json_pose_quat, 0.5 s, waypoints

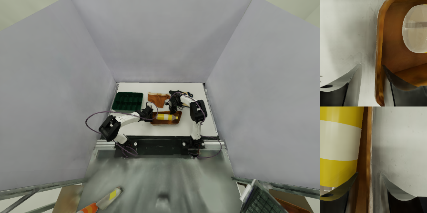R 316 -115 42, -19 65 -74, 98 5 -21, 29. L 228 92 42, 39 -21 -89, -7 -98 20, 30. Camera -164 -13 964, 52 1 -86, 0 -100 -1
{"right": {"position": [0.316, -0.115, 0.042], "rotation": [0.321, -0.667, -0.651, -0.169], "gripper": 0.029}, "left": {"position": [0.228, 0.092, 0.042], "rotation": [0.106, 0.973, -0.015, 0.203], "gripper": 0.030}}

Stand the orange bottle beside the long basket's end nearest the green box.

{"right": {"position": [0.326, -0.124, 0.085], "rotation": [0.324, -0.667, -0.649, -0.170], "gripper": 0.030}, "left": {"position": [0.223, 0.118, 0.101], "rotation": [0.097, 0.975, 0.002, 0.198], "gripper": 0.057}}
